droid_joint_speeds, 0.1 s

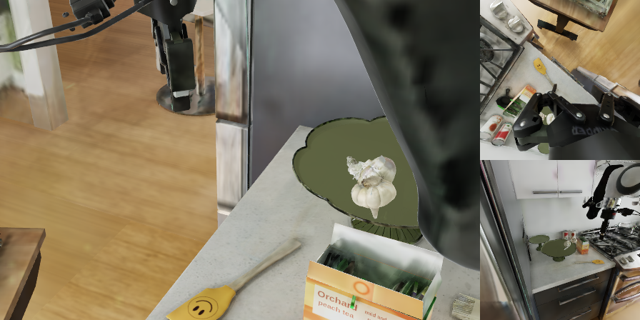R joints 5 -20 -6 -121 8 103 -19, 459 27 272, 0 16 -99, -27 95 16, 81. Camera 544 -652 585, -1 85 -52, 100 1 0

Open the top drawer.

[0.09, -0.03, 0.25, -0.26, -0.19, 0.39, 0.18, 0.15]
